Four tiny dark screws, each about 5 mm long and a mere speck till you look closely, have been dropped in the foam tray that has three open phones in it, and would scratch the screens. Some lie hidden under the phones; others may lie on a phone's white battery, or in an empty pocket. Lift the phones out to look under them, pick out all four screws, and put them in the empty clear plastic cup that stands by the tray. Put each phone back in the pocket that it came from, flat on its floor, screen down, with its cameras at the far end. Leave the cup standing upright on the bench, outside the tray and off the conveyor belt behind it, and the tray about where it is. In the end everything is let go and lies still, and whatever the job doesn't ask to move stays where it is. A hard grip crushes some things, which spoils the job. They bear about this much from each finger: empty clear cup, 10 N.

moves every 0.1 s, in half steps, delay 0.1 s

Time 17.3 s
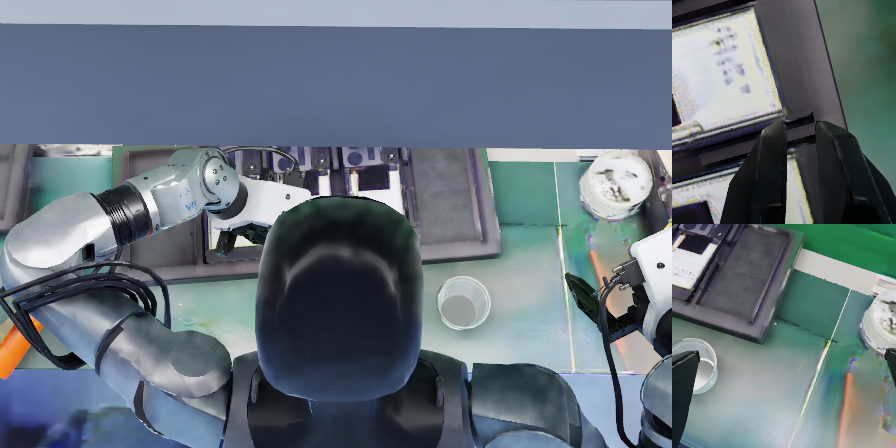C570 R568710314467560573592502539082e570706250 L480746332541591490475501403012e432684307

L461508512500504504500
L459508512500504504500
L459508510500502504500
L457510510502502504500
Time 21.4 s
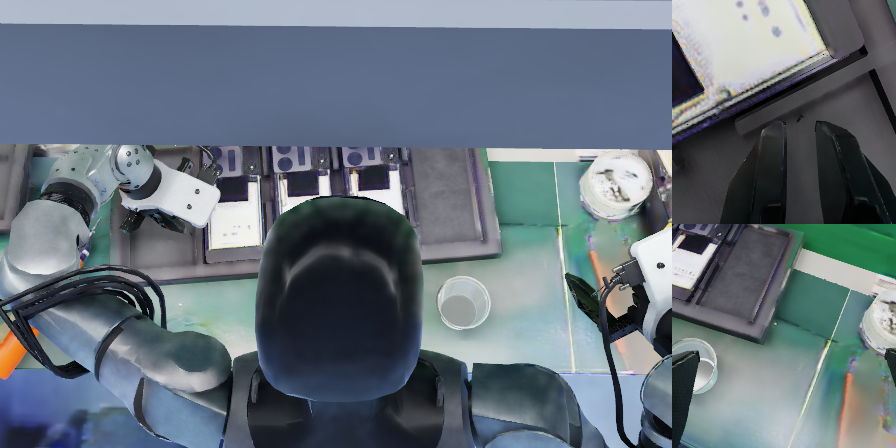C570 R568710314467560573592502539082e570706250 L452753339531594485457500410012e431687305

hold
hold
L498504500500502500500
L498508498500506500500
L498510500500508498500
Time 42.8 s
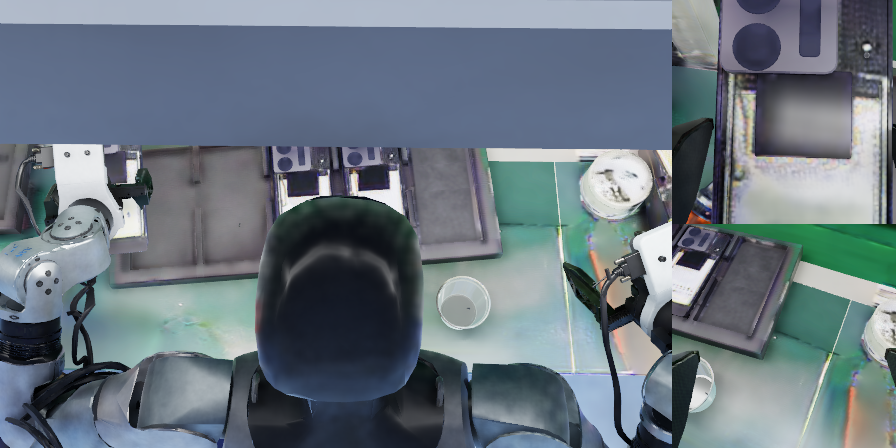C570 R568711317465555576592506538082e569708252 L434724346496567574600500506077e426706276

R483524549508504523500e488524525
R479528554510504527500e483528527
R472532562509504529500e481528530
R464534567509504531500e479528534
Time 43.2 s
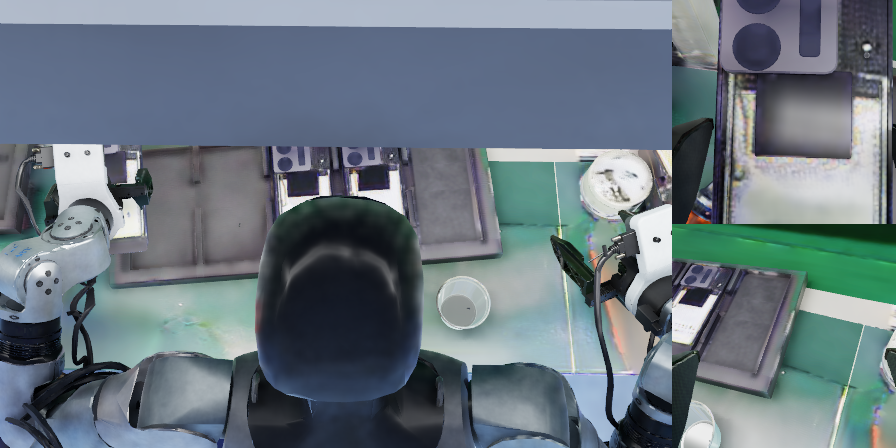C570 R566716326461545581592516535082e566713257 L434724346496567574600500506077e426706276

R453534572507504533500e476528538
R445536577507504535500e474528542
R432536580505504537500e472526546
R418536581500502538500e467524549
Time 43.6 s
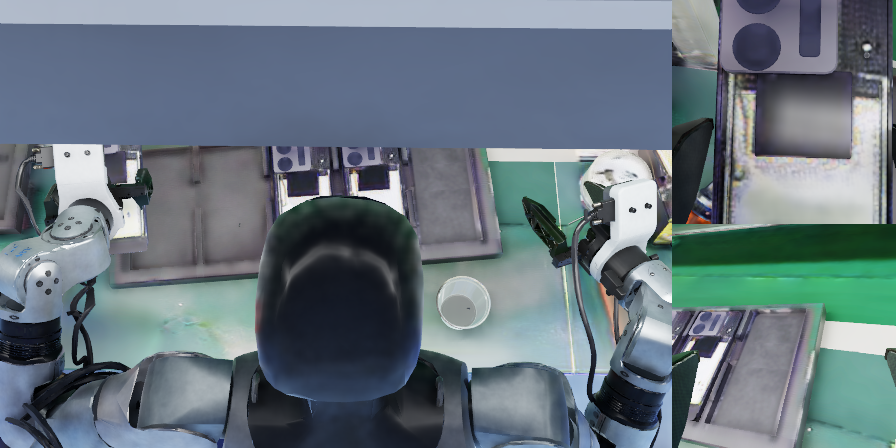C570 R560722339458534584589533531082e562718263 L434724346496567574600500506077e426706276

R404534582497502538500e465522553
R390534578493500535500e463518555
R379532575491498533500e461514555
R363530568487496533500e457512556
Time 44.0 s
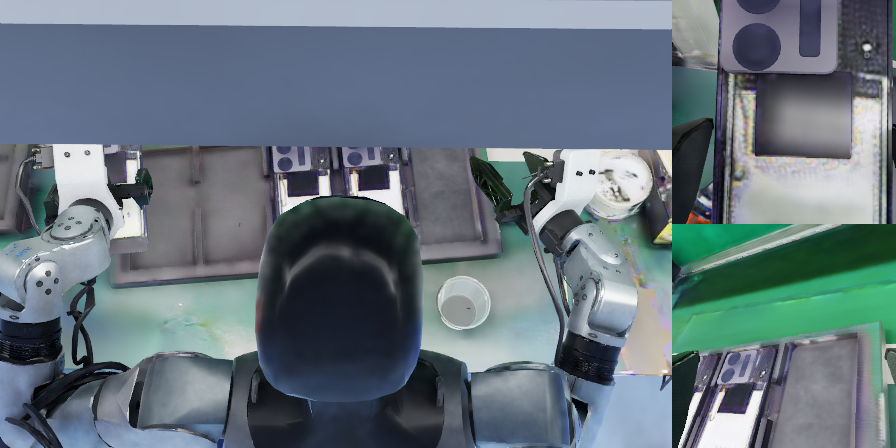C570 R545729353455527585581552527082e556721272 L434724346496567574600500506077e426706276

R352528559483494529500e455508556
R341528548478492524500e453502556
R334526533474490518500e451498556
R330526518473488512500e449494554
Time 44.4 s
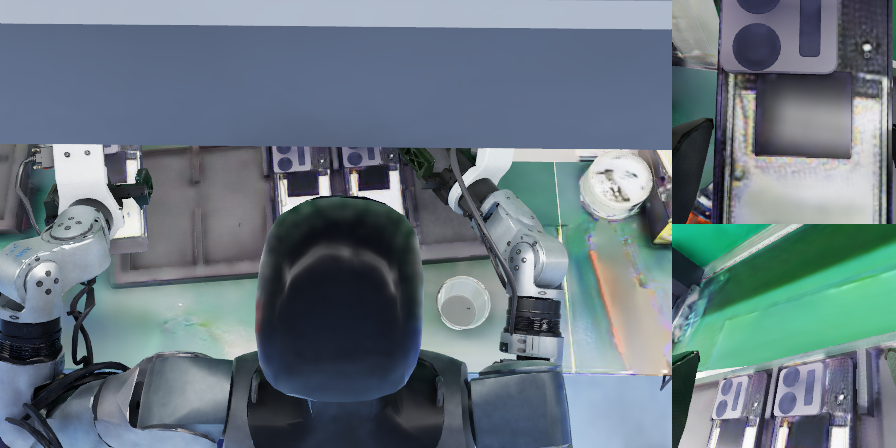C570 R521735364450530581572567520082e548722282 L434724346496567574600500506077e426706276

R331524502472486503500e447490549
R335524487470484495500e447486547
R344524472471484489500e446482543
R353526458473484483500e446480539
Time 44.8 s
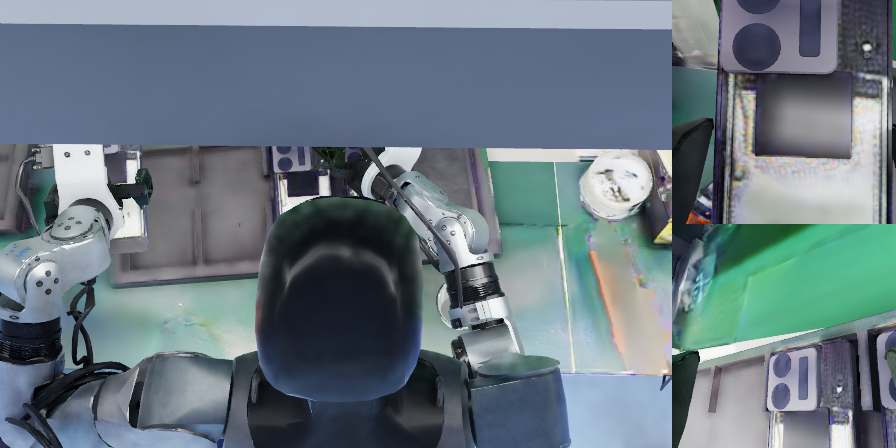C570 R495741365446544572571570511082e539721290 L434724346496567574600500506077e426706276

R368526448476484476500e447478535
R387526443479484470500e449474533
R403524439481484464500e449472529
R423524439486486461500e452472524
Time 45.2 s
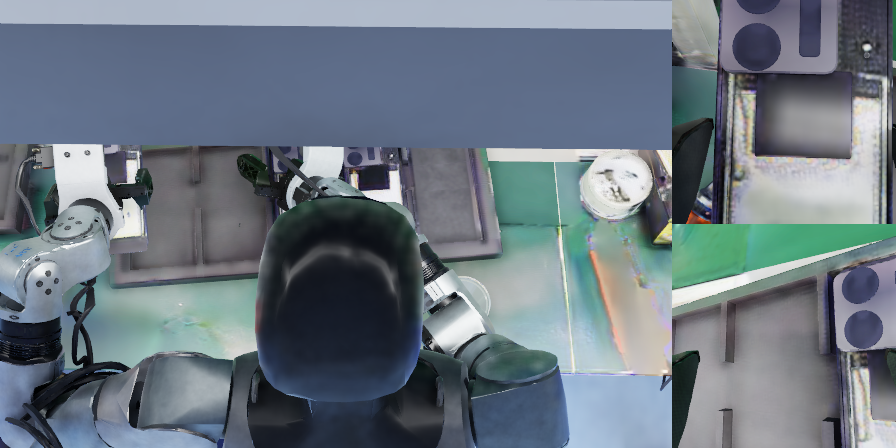C570 R476747357450563559581558506082e530717296 L434724346496567574600500506077e426706276

R443522443490488459500e454472520
R459518446494490459500e457474514
R470512453498492458500e459474512
R482508458502494458500e463476509
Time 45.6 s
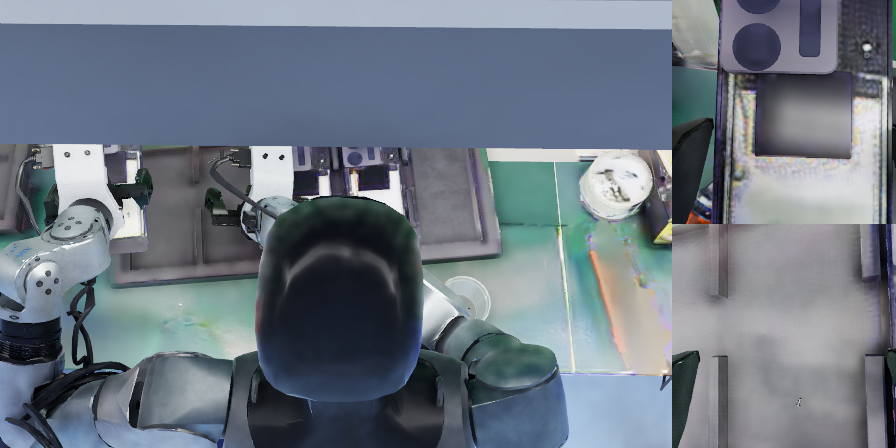C570 R468752348466578552593536506082e523713300 L434724346496567574600500506077e426706276

R491504467503496462500e465476507
R496500474505498466500e472480503
R500494480507498469500e474480504
R499492484509498473500e476484502
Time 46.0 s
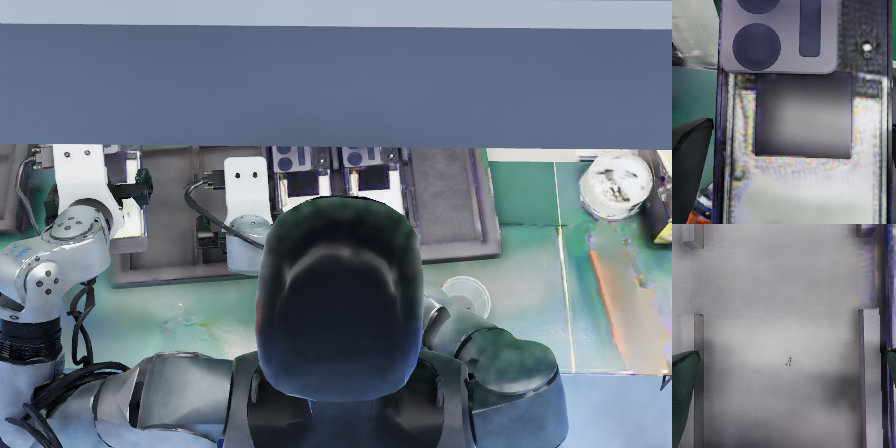C570 R469755343485584553599514506082e518709301 L434724346496567574600500506077e426706276

R499490488508498479500e482486500
R495488489507496485500e486490501
R493486493507496493500e490492501
R486486495504496498500e492494499
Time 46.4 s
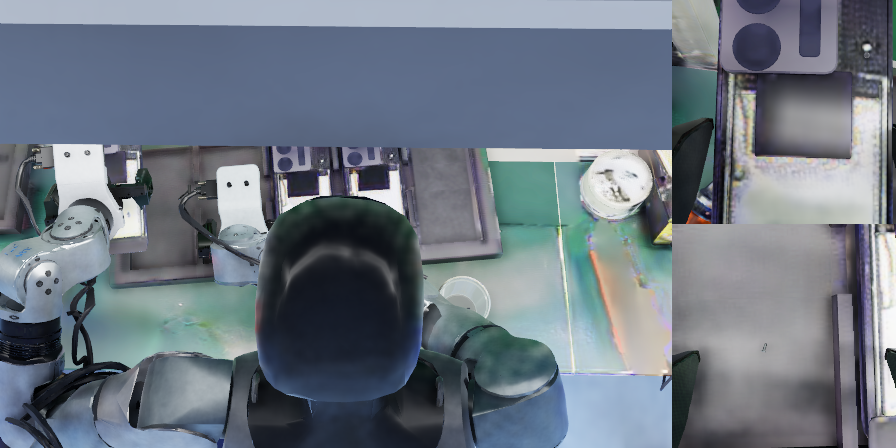C570 R471755341497584555600500505082e516707301 L434724346496567574600500506077e426706276

R484486499504496500500
R484486499504496502500
R484486501504496502500
R484486501504494502500
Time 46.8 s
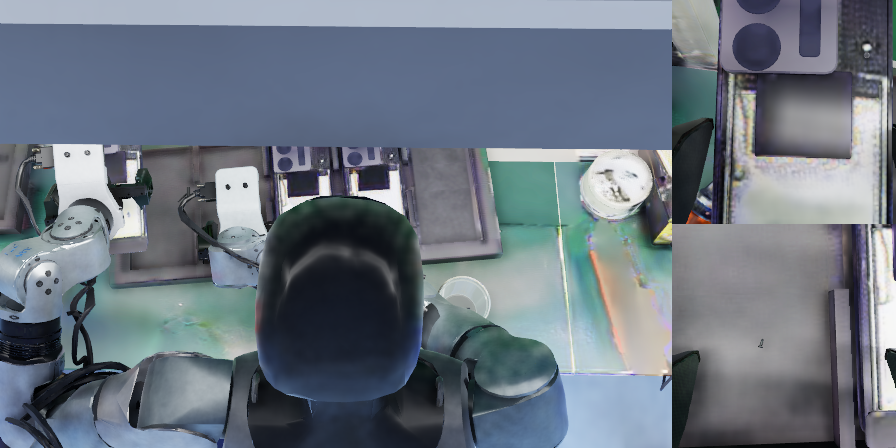C570 R471755341498584555600499505082e515707301 L434724346496567574600500506077e426706276

R488488501
R492494499
R494496497
hold
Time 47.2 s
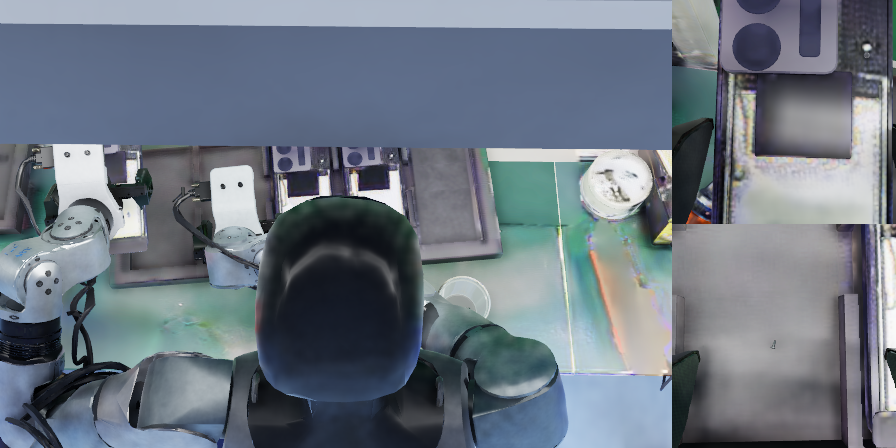C570 R470754341496583556600500507082e515707301 L434724346496567574600500506077e426706276

hold
hold
hold
R498502502500500500460
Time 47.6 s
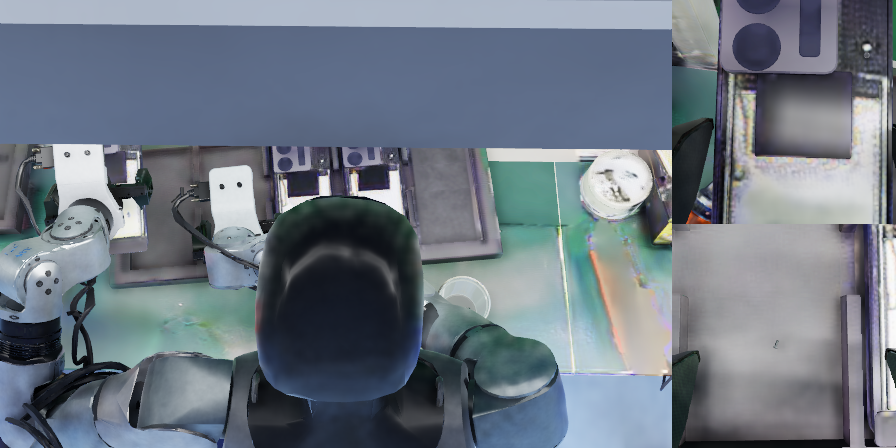C570 R470753341496583556600500507082e515707301 L434724346496567574600500506077e426706276

R496504502500500500460
R500508504500502498460
R500510504500502500466
R499510506500502500478
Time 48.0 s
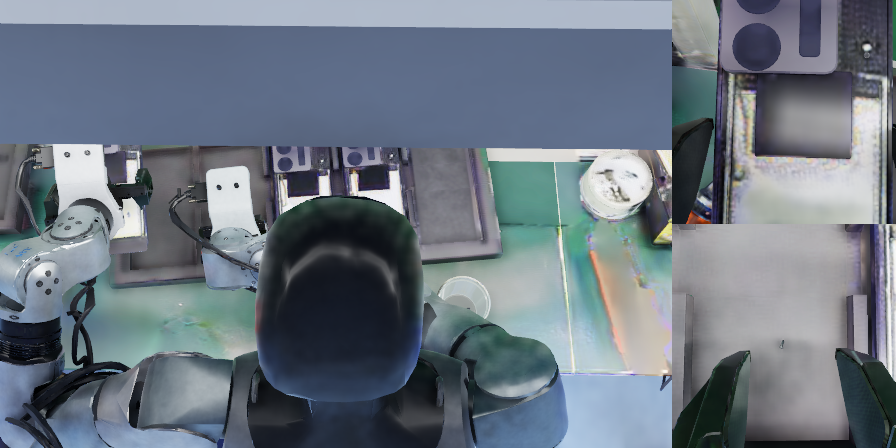C570 R469754341496583556600500508030e514706301 L434724346496567574600500506077e426706276

R499510506500502500491
R499510506
R500510504
R501510506
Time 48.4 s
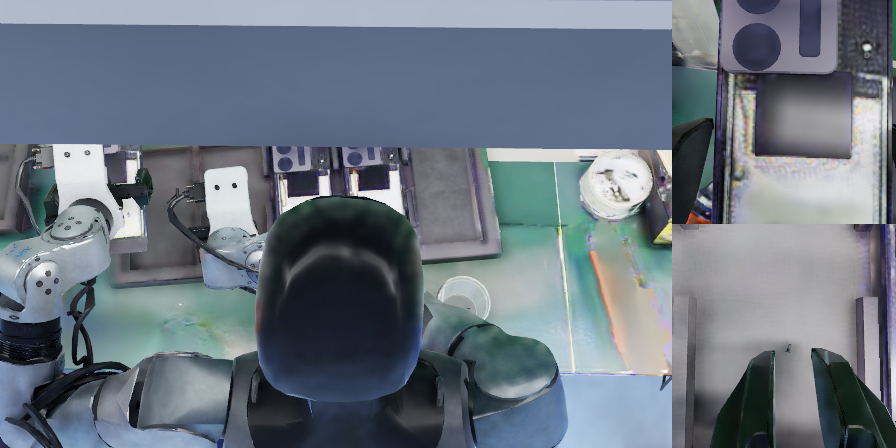C570 R468755341496583556600500508015e512705300 L434724346496567574600500506077e426706276

R501508506
R502506504
R504508502
R502508502
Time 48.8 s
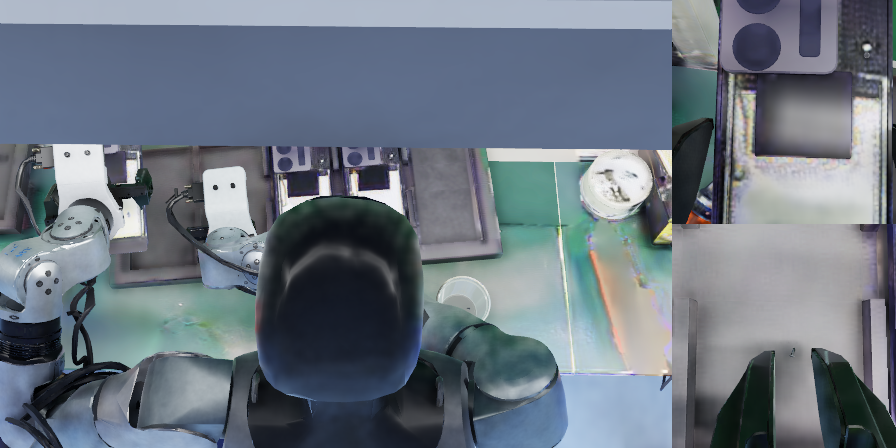C570 R467756342496583556600500508015e511704300 L434724346496567574600500506077e426706276

R504510502
R504510502
R506508503
R504510502
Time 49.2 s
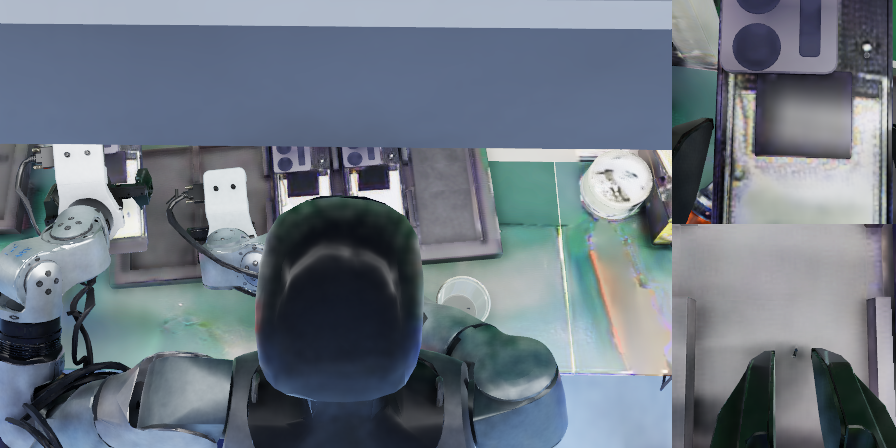C570 R467757342496583556600500507015e510704300 L434724346496567574600500506077e426706276

R504510502
R506512503
R506508503
R504506500
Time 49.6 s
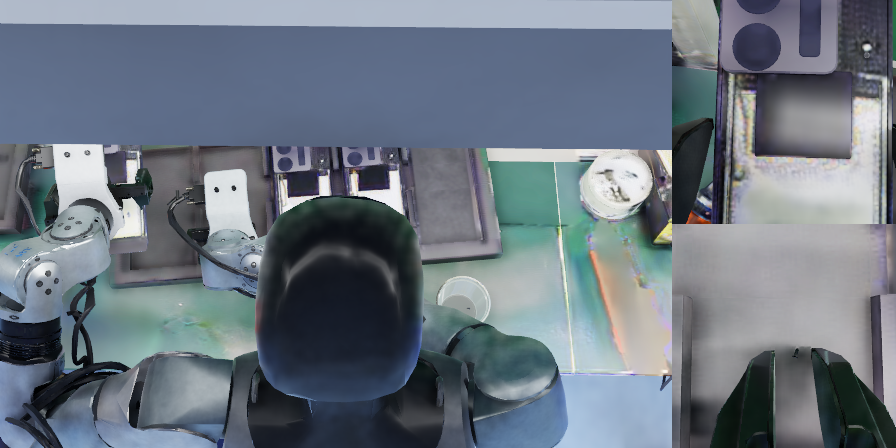C570 R467759342496583556600500507015e509704299 L434724346496567574600500506077e426706276

R504502502
R504502502
R504502502
R504504502
R504502502
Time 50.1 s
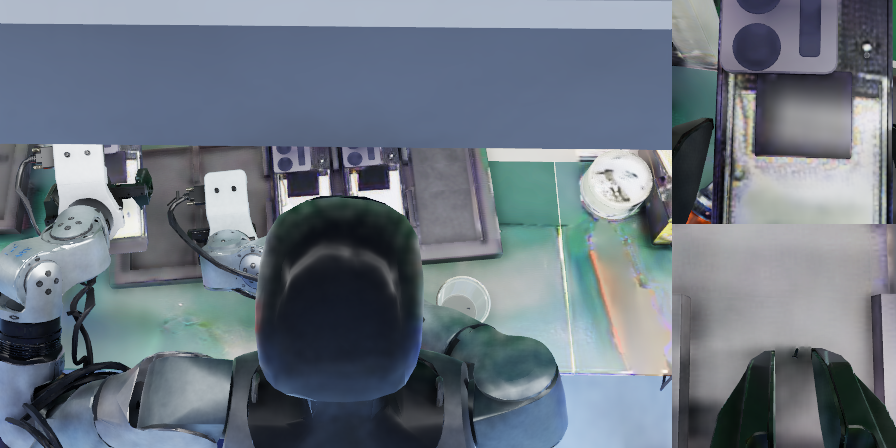C570 R467759342496583556600500507015e509704299 L434724346496567574600500506077e426706276

R504502500
R504502502
R504502500
R504502500
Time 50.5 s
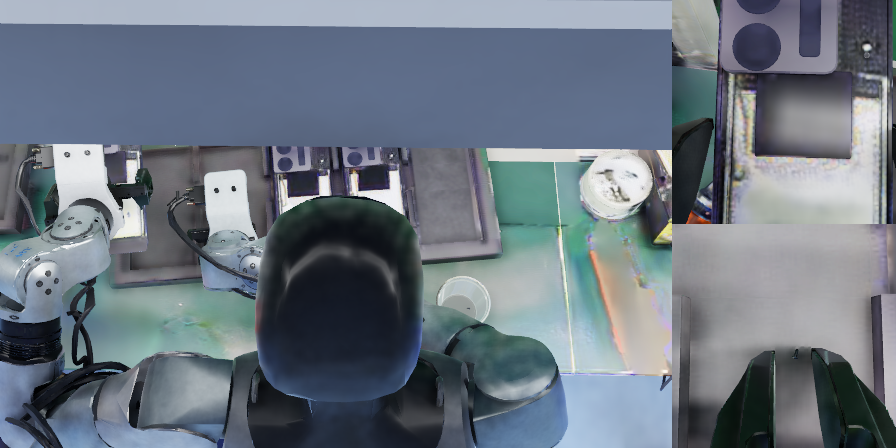C570 R467759342496583556600500507015e509704299 L434724346496567574600500506077e426706276

R504502500
R504502500
hold
R502502500500500498485
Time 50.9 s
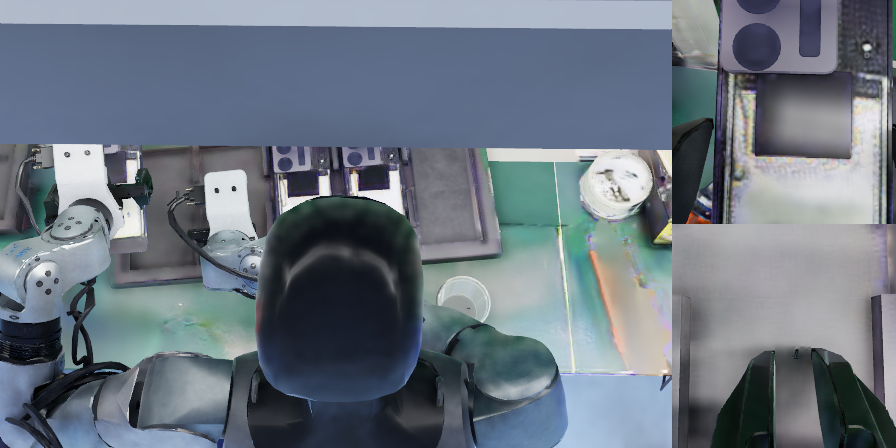C570 R467759342496583556600500507015e509704299 L434724346496567574600500506077e426706276

R502502500500500498485
R502502500500500500495
hold
hold
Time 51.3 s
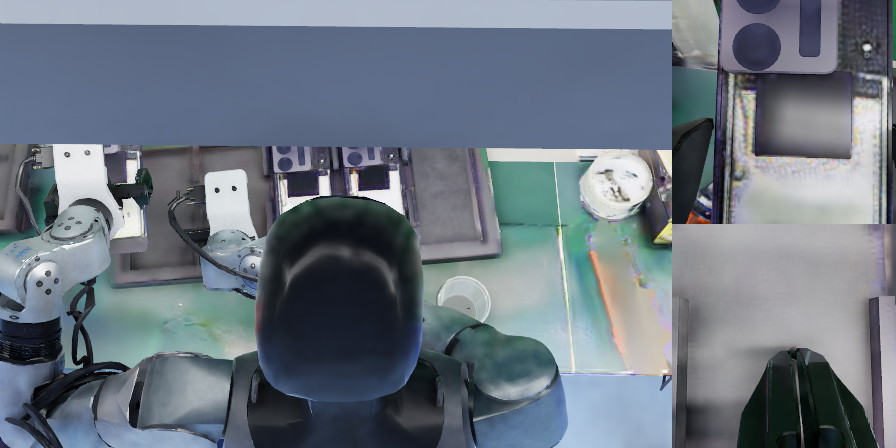C570 R467759342496582557600500507001e509704299 L434724346496567574600500506077e426706276

hold
R503462472
R505422444
R494424453
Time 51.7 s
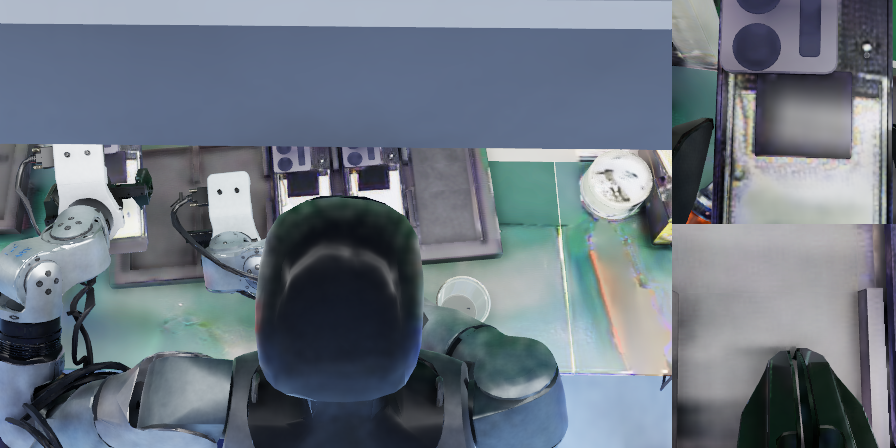C570 R470757340499583556600498505001e511705299 L434724346496567574600500506077e426706276

R475446472501492506499
R487480493
R488490495
R488492495
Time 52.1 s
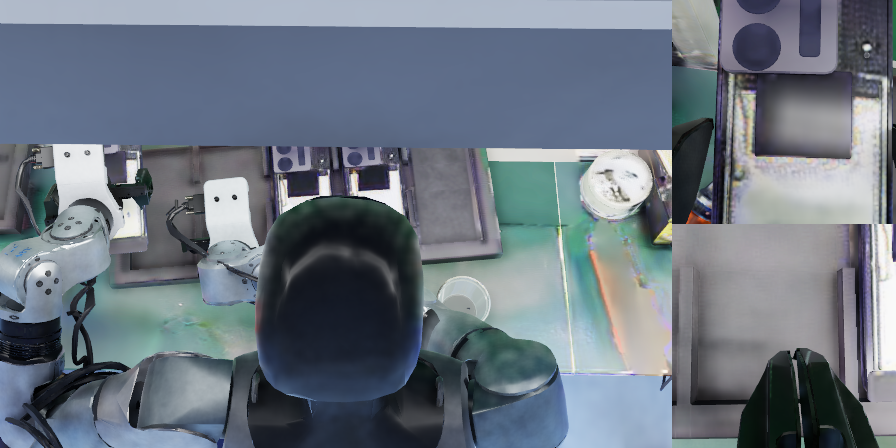C570 R469750336498583556600498507001e515709299 L434724346496567574600500506077e426706276

R490492495
R492494497
R494494499
hold
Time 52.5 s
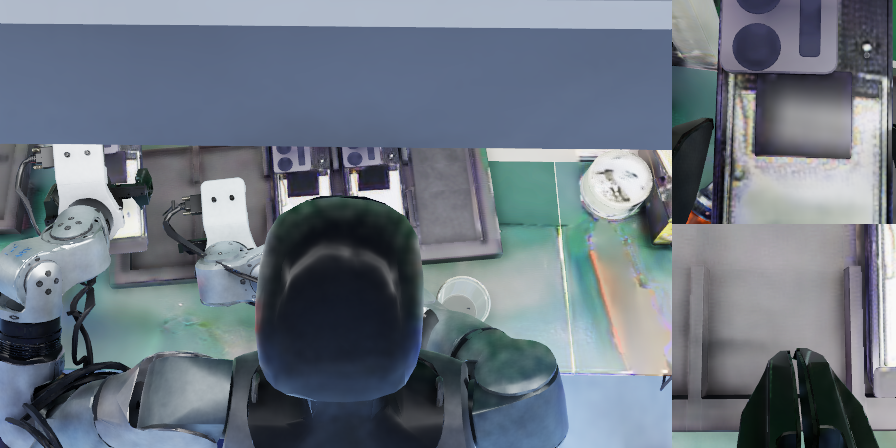C570 R468749335496583556600499507001e515708299 L434724346496567574600500506077e426706276

hold
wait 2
R500474500
R502448500
R500454500
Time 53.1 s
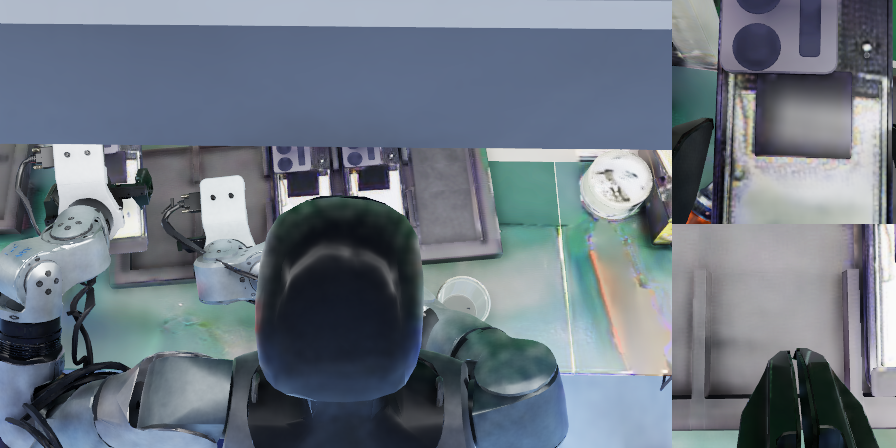C570 R468747335496583556600499507001e515708300 L434724346496567574600500506077e426706276

R504480500
R506498503
R506500503
R504500502
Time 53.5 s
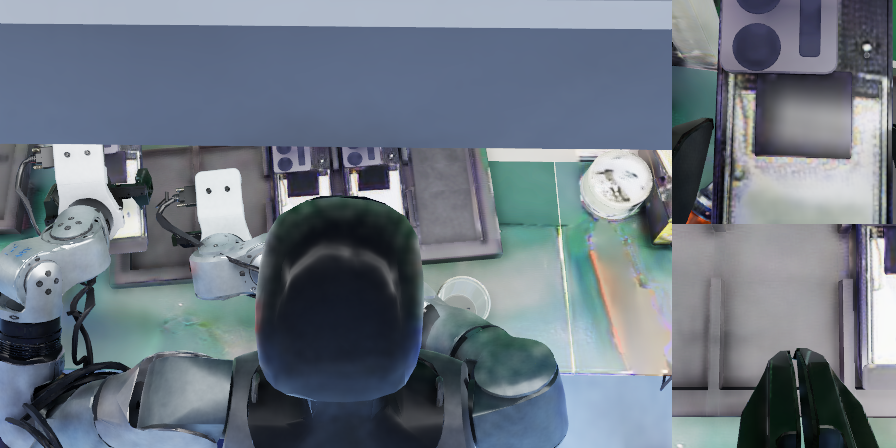C570 R468742335496583556600500508001e515707301 L434724346496567574600500506077e426706276

R504500502
R504502502
hold
hold
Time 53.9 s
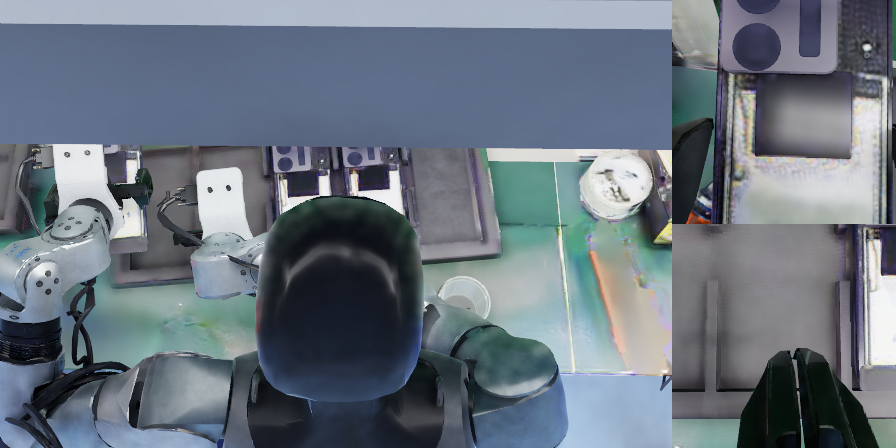C570 R468743335496583556600500507001e516707301 L434724346496567574600500506077e426706276

R504502502e504502500
R511508507498502504499e514508501
R525516512493504509499e528516503
R541522516489506513499e544524502
R552526519488508517499e556528499
R565526518490508519499e569532494
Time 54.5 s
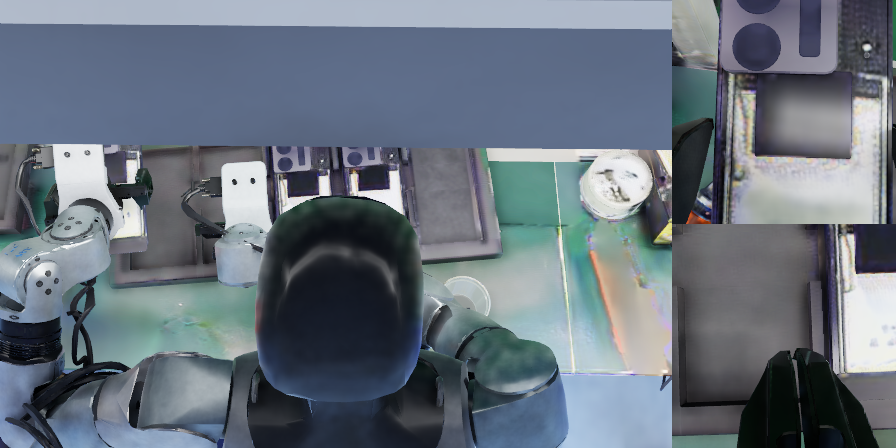C570 R475746338496585552600503503001e521710301 L434724346496567574600500506077e426706276

R581526517492510519499e581532487
R591520514494508522499e588530478
R604516508496508520499e597526467
R611508498501504516499e600520457
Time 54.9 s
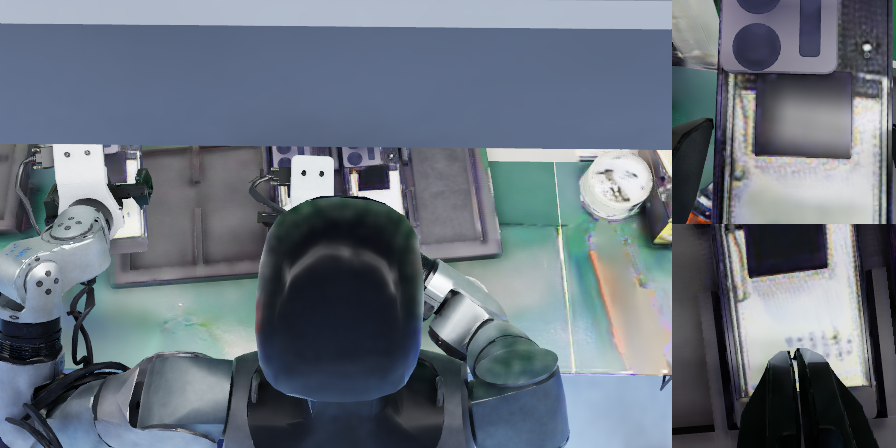C570 R492753341491588548599513495001e536716298 L434724346496567574600500506077e426706276

R618500489505500511499e603510447
R611490476509494507499e602498441
R610482466510492501499e598486435
R597476453511484495499e590474434
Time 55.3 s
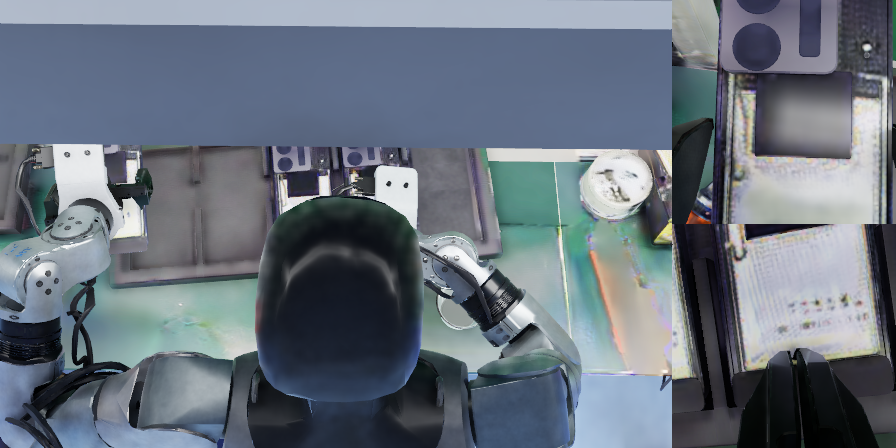C570 R514755337489587549599516494001e555717288 L434724346496567574600500506077e426706276

R581470445509478493499e580464435
R572468438505474488499e574454441
R556468435503472486499e563450448
R540470433501470486499e550448454
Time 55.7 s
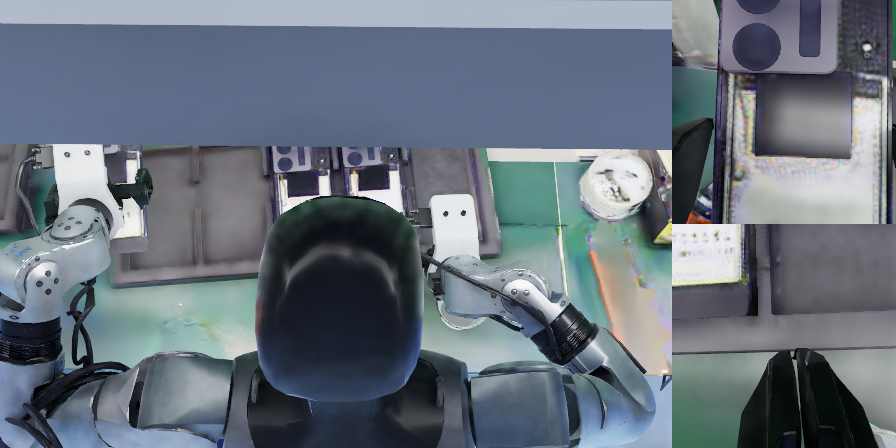C570 R532750326489586550599508508001e570710276 L434724346496567574600500506077e426706276

R530476438499472488499e540452461
R521478448497474490499e531458473
R514484457497480492499e522466480
R509492471497488494499e513478489
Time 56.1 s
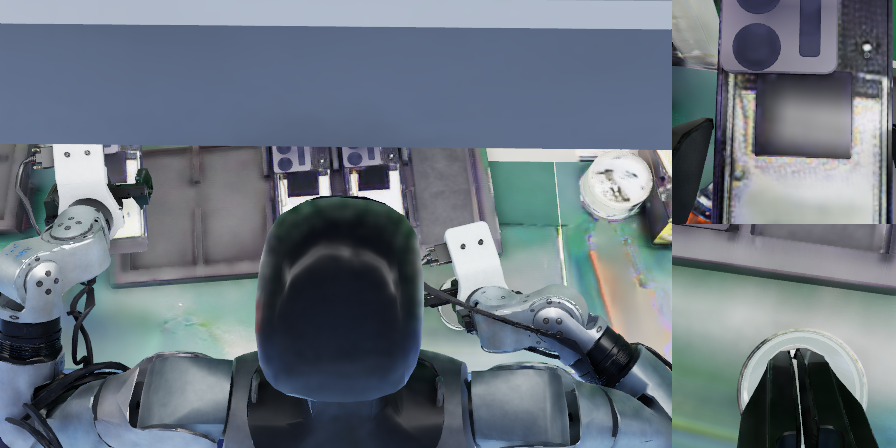C570 R536747317488587548597502522001e576704271 L434724346496567574600500506077e426706276

R505498484496494498499e507488495
R505500492
R505502494
R506504497
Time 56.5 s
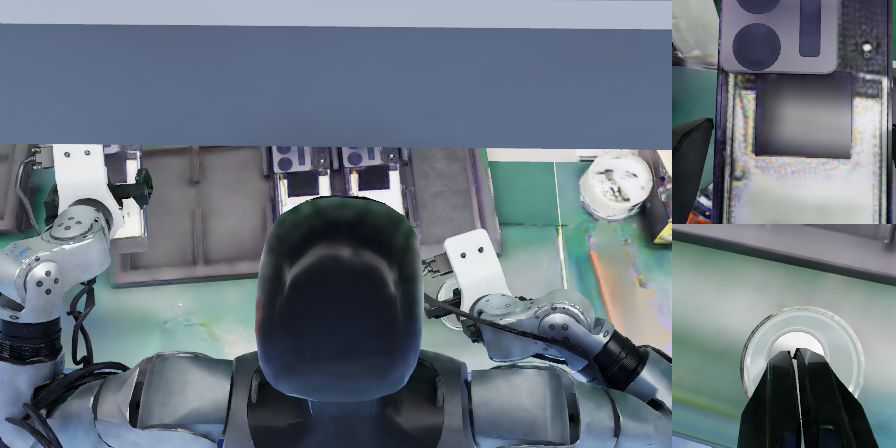C570 R536746315486587547596501527001e578701270 L434724346496567574600500506077e426706276

R506504497
R506504497
R506502499
R504502498
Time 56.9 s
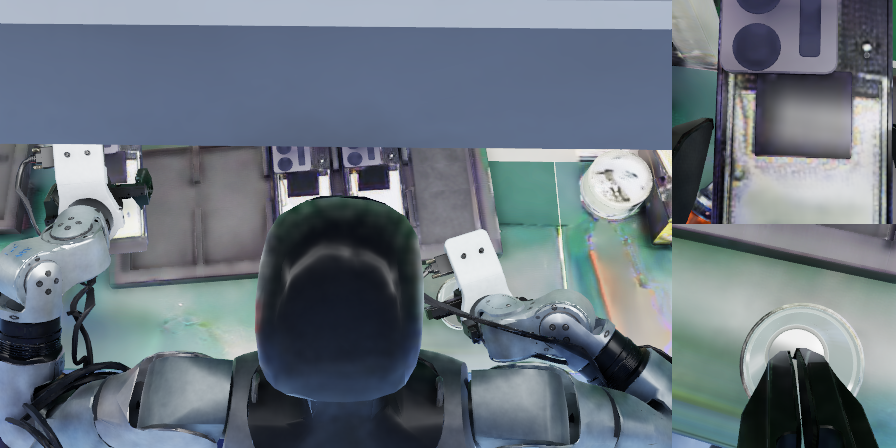C570 R536746314486588546596501527001e578701270 L434724346496567574600500506077e426706276

hold
hold
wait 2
R510508503
R518516506
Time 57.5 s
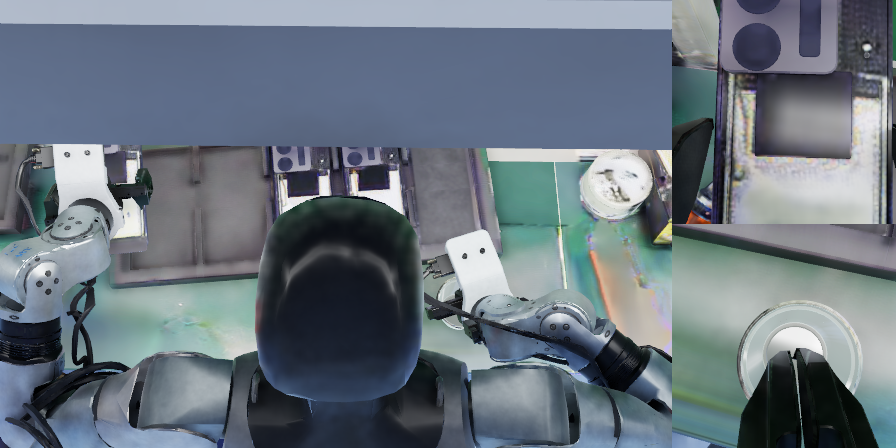C570 R536746314486588545596501527001e578701269 L434724346496567574600500506077e426706276

R517514508
R509518507
R503524506
R500532504
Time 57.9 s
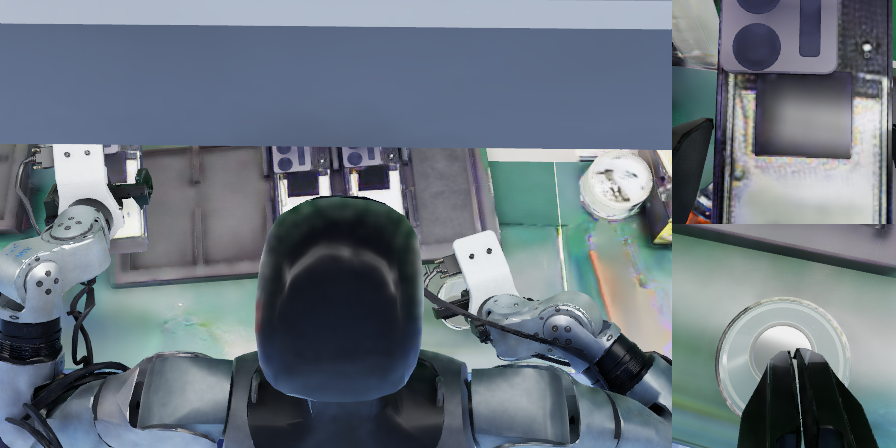C570 R539749315487588545596501526001e578701268 L434724346496567574600500506077e426706276

R498536502
R498536502
R498526502
R498514500502500500514
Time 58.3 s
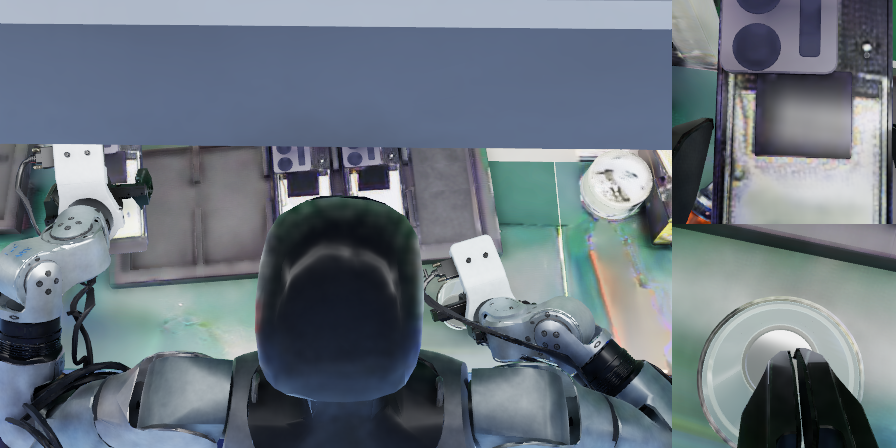C570 R539755315487588545597501526001e576704267 L434724346496567574600500506077e426706276

R498506500502500500509
R496502500502500500505
R494500499
R494500499
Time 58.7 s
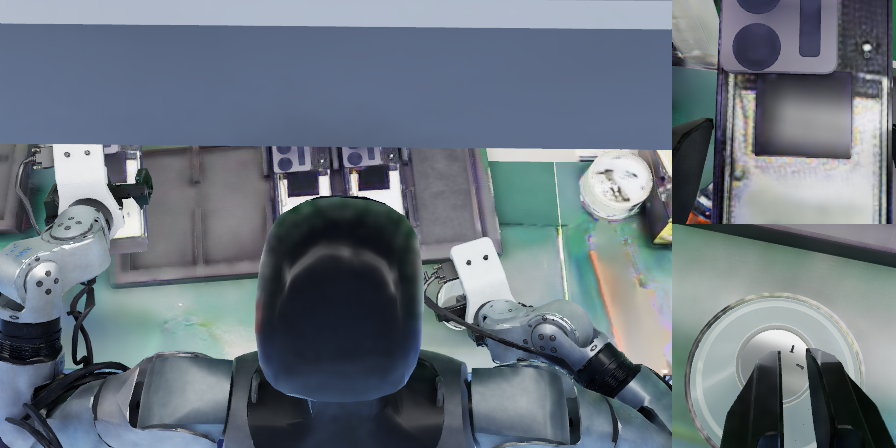C570 R539756315488588546597500526009e576704266 L434724346496567574600500506077e426706276

R494500499
R494500499
R499464494
R501430488
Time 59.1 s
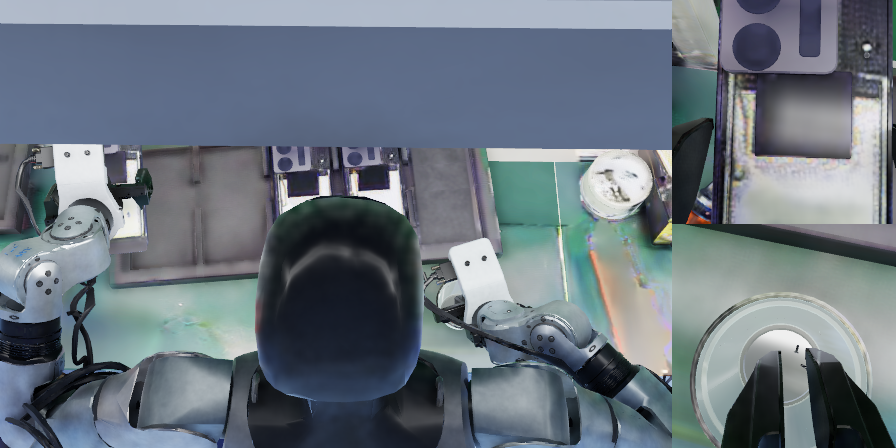C570 R539756315487588546597500526009e576703266 L434724346496567574600500506077e426706276

R507408465500498502505
R509410445498498502505
R503438462
R497464494506500503500
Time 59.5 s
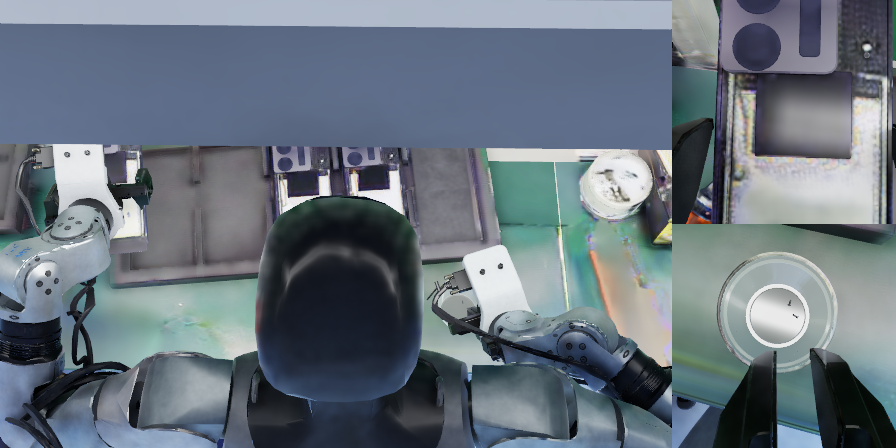C570 R541743308488589544596500527013e580694263 L434724346496567574600500506077e426706276

R497488508506502503500
R502496502
hold
hold
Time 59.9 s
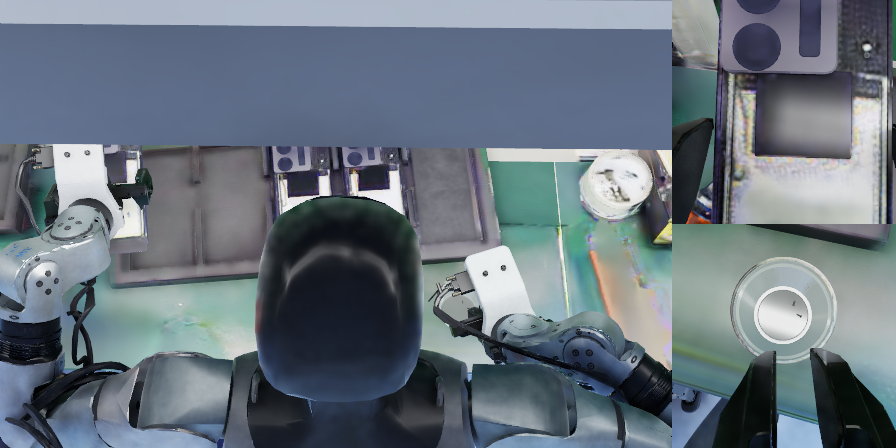C570 R540740308487588546596501527013e581692262 L434724346496567574600500506077e426706276

hold
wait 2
L502506502e502504502
L507520507496496498490e507510507
L515540511492494495490e515522513
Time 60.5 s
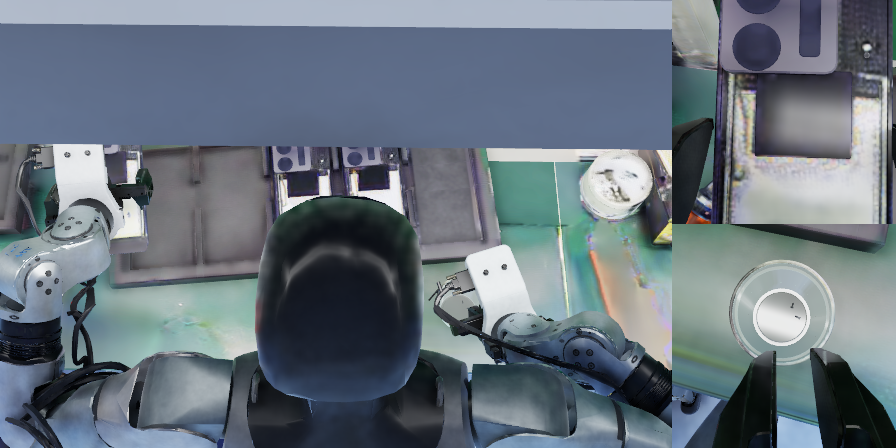C570 R540740308487588546596501526013e581692262 L434725346496567574600499506077e426707276

L527558517489490493490e522530520
L541574518487490493490e530538525
L556582519484494495490e535540531
L573584519482498496490e543540536
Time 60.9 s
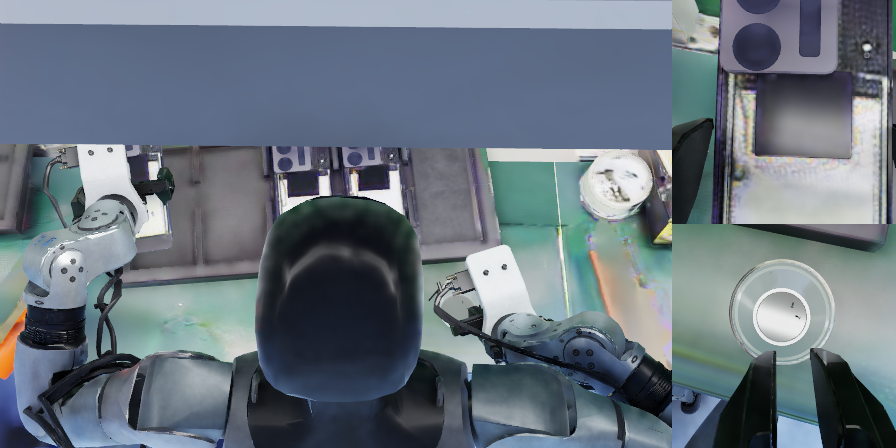C570 R540740308487588546596501526013e581692262 L440734349496572570599495511077e430711280

L585578518482502500490e544536540
L593570513484506505490e547530538
L593558511487510509490e545526536
L584542508493510511490e541520532
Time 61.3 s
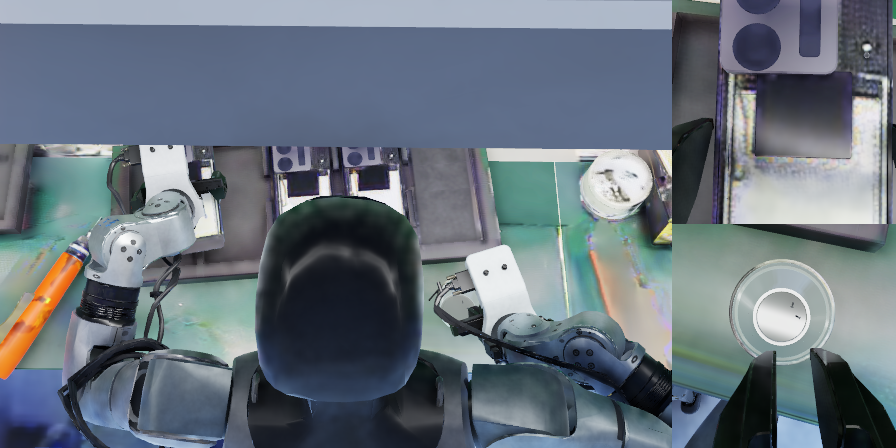C570 R541740308487588546596501526013e581692262 L454747352497578562599495511077e437718286

L572530505497510510490e534514525
L548516502499508508490e523508516
L528506503500506504490e513504509
L514500503
